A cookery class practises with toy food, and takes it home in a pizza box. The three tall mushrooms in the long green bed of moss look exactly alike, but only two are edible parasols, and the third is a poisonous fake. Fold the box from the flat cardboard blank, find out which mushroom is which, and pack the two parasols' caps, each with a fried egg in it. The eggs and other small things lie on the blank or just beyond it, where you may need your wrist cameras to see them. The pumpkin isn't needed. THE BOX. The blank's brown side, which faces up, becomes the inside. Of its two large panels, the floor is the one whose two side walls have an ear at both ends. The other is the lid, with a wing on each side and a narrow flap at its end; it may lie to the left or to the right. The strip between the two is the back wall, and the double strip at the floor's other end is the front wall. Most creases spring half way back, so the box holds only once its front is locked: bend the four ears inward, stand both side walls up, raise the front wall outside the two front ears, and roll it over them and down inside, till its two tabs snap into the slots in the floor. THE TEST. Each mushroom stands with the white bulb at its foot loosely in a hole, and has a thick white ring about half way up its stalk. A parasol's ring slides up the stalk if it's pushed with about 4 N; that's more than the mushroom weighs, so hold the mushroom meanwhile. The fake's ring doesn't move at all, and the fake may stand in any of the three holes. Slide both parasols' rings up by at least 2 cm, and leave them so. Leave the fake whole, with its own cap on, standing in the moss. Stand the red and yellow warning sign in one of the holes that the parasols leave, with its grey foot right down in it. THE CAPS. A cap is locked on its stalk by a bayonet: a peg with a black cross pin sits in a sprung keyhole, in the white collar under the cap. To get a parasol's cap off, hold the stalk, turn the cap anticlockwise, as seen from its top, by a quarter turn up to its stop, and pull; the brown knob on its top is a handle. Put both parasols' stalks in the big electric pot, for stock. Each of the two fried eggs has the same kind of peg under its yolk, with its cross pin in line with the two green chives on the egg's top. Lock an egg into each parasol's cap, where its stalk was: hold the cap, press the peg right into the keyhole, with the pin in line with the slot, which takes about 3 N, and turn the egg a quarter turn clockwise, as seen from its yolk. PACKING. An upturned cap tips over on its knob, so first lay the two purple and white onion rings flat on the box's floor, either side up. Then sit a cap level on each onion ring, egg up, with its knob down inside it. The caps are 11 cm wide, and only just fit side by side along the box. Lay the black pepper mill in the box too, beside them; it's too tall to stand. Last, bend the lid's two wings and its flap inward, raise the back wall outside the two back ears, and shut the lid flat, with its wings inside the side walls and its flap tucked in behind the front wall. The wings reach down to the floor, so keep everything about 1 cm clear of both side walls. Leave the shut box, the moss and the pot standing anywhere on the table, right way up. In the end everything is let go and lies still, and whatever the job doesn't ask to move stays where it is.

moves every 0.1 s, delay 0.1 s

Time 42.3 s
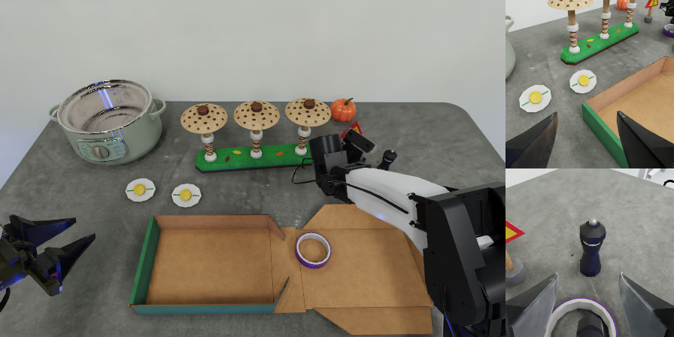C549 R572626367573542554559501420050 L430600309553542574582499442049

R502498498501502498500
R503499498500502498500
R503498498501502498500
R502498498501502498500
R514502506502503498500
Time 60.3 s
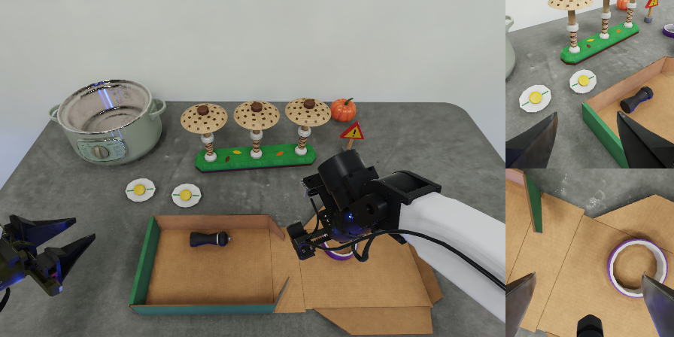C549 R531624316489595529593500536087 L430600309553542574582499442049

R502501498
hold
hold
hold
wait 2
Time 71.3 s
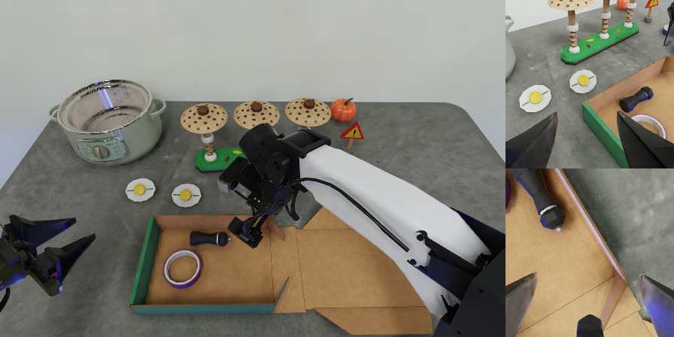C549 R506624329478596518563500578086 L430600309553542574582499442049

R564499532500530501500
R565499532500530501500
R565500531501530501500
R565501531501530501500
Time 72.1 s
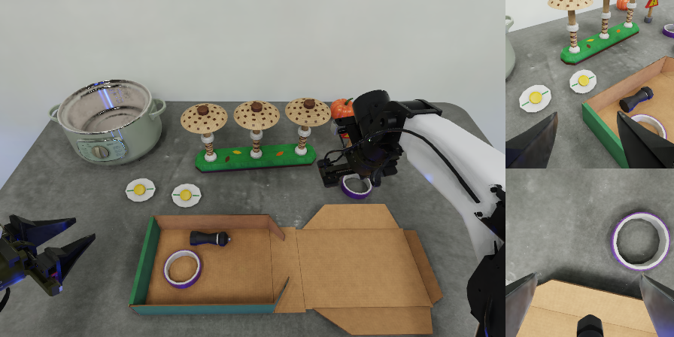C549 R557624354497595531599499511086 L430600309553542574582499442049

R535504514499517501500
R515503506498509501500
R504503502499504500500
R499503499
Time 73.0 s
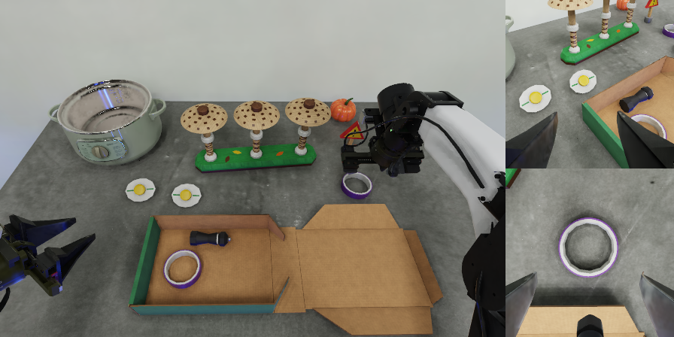C549 R565624358501595530600500497086 L430600309553542574582499442049

hold
hold
R500515505
R500529511
R501538513
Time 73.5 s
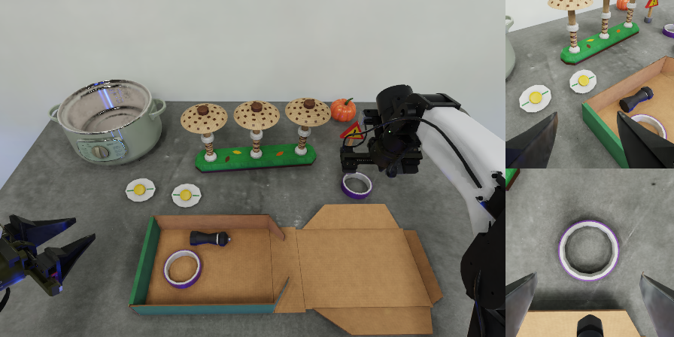C549 R565627359501595530600500497086 L430600309553542574582499442049

R501535514
R501525512
R501518509
R501513506
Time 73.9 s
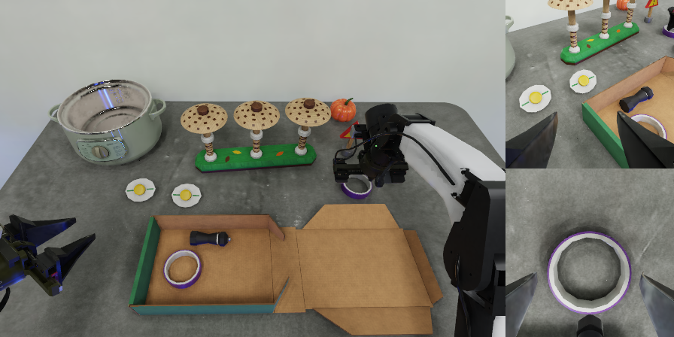C549 R565641363501596530600500497086 L430600309553542574582499442049

R501513505
R501508503500500500484
R501503501500500500484
R501500501500500500491
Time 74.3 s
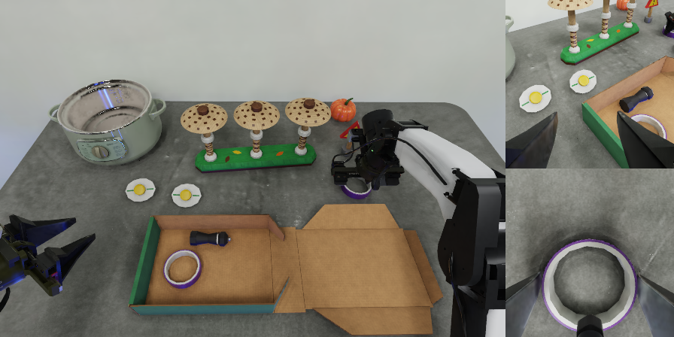C549 R565644365501595530600500497075 L430600309553542574582499442049

R501500501500500500495
R501500500500500500495
R501501499499500500495
R501501500499500500505
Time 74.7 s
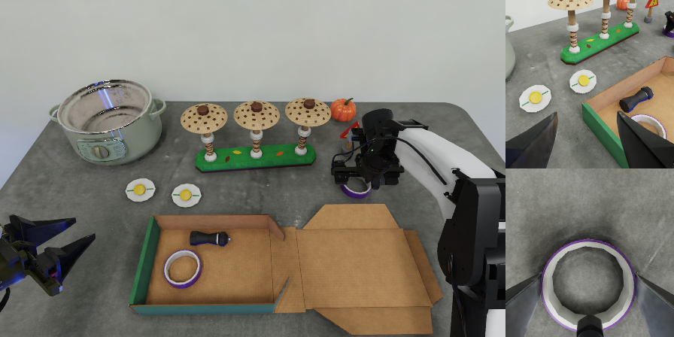C549 R565644365501595530600500497075 L430600309553542574582499442049

hold
R501501498
R501501498
hold
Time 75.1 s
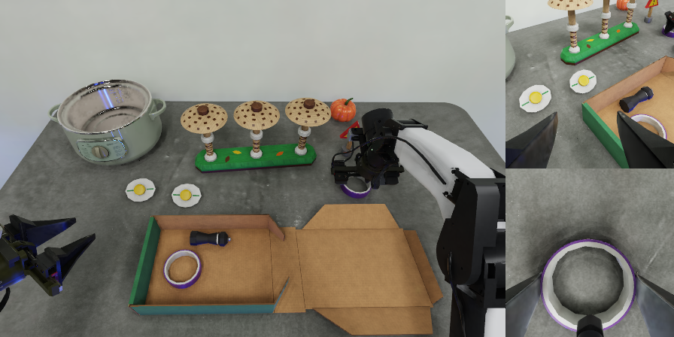C549 R565644365501596530600500497075 L430600309553542574582499442049

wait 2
R501482499
R501464499
R497454497501497500500
R493453493500495500500
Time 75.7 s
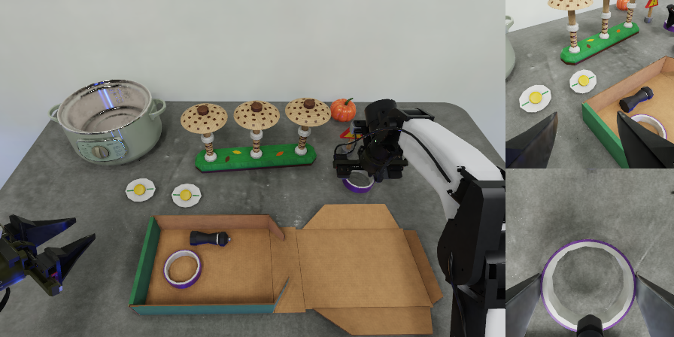C549 R565633365501595530600500497075 L430600309553542574582499442049

R479469483499487500500
R467484475499481501500
R452494468499473501500
R445496465501468501500
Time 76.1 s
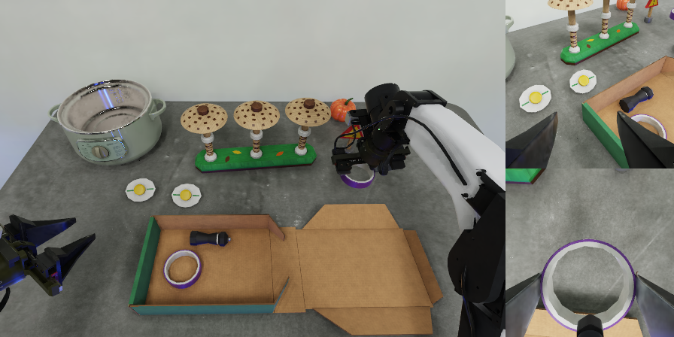C549 R556626356496596527599500517075 L430600309553542574582499442049

R441495464502465501500
R441495464502464502500
R442495464502464502500
R442496462502464502500
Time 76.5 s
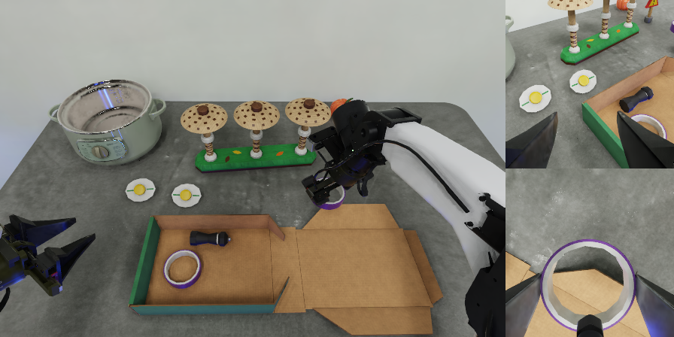C549 R534625341484596523582500558075 L430600309553542574582499442049

R442496462501465502500
R442496461501465502500
R443497459501465502500
R443497458500464502500
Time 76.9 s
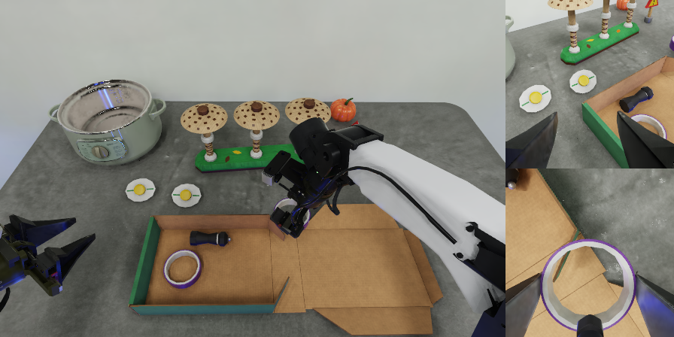C549 R515625328476596515554500584075 L430600309553542574582499442049

R445497460500466502500
R448498461499468501500
R461500469499475501500
R472500476499481501500
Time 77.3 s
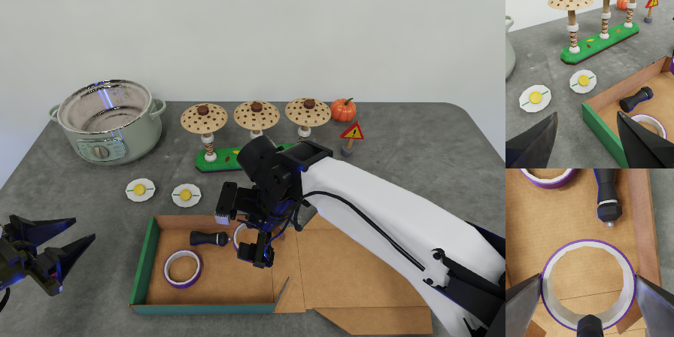C549 R494625312471596503511500599075 L430600309553542574582499442049

R487499488499490501500
R494499494499496501500
R498499497
R498499497
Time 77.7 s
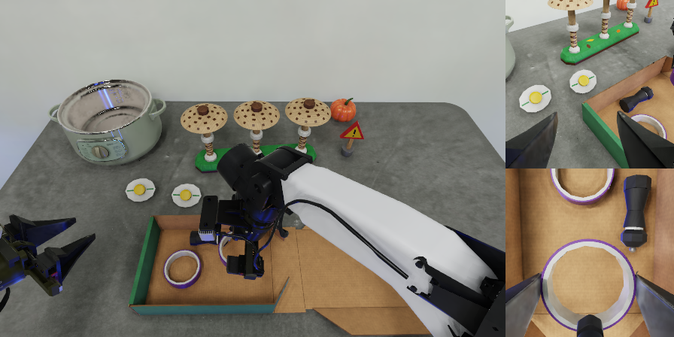C549 R491625309471596501503500600075 L430600309553542574582499442049

R498499497
R498499497
R498499497
R498499497
R498499498
R499499498
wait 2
R499498500
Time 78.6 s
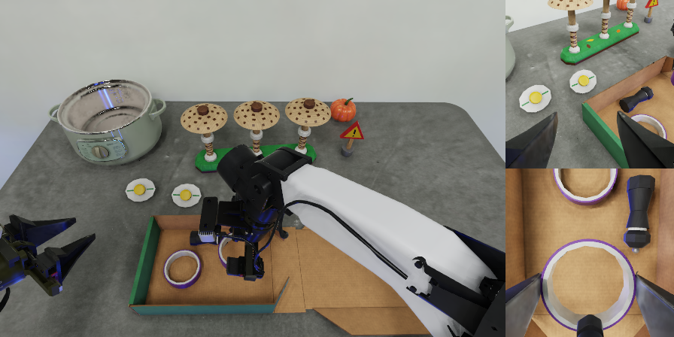C549 R491625309470596500503501600075 L430600309553542574582499442049

R499498500
hold
R499517498
R498535496
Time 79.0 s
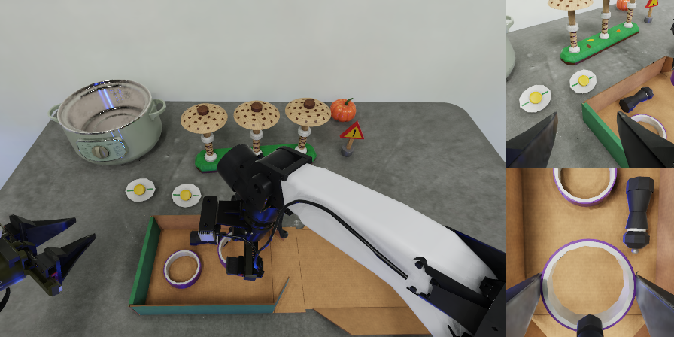C549 R491626309470595500503501600075 L430600309553542574582499442049

R497541498
R496536502
R496526504
R497518503
